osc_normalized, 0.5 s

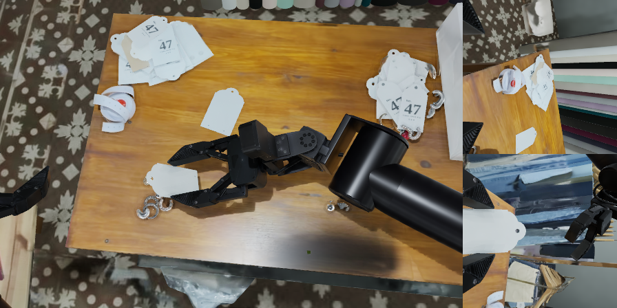R 351 186 104, -14 95 -29, 99 15 -1, 59. L 378 426 167, 75 -36 -56, -41 -91 3, 103. Camera 151 26 879, 31 8 -95, 3 -100 -7

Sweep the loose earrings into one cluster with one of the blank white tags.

[0.038, -0.590, 0.437, 0.006, 0.005, -0.214, 0.12, 0.000, 0.000, 0.000, 0.000, 0.000, 0.000, -1.00]
